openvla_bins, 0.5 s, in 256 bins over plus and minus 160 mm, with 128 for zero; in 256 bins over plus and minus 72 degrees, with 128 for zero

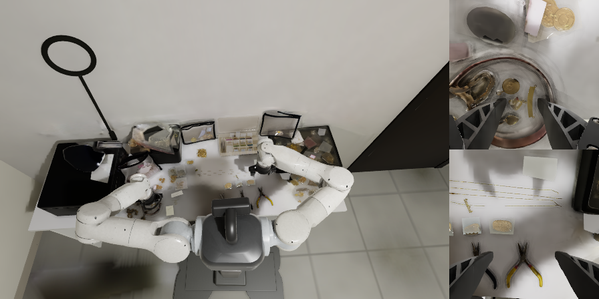R 197 141 1315, 1 51 86, 99 -13 6, 79. L -397 303 1351, 3 50 86, 98 -17 6, 40. Camera 1326, -2 -51 -86

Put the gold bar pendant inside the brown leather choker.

128 128 128 128 128 128 249 128 103 74 128 129 128 249
